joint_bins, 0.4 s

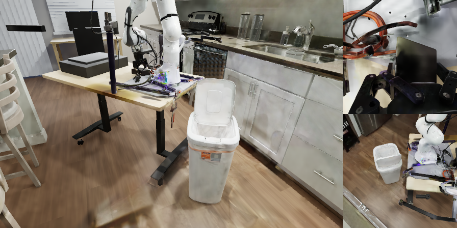R joints -144 14 -41 -157 18 154 -19, -328 63 -152, 20 -1 -98, -4 -100 1, 88. Camera 689 -1147 314, -45 75 -49, 86 52 0

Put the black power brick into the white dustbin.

128 129 128 128 128 129 128 243
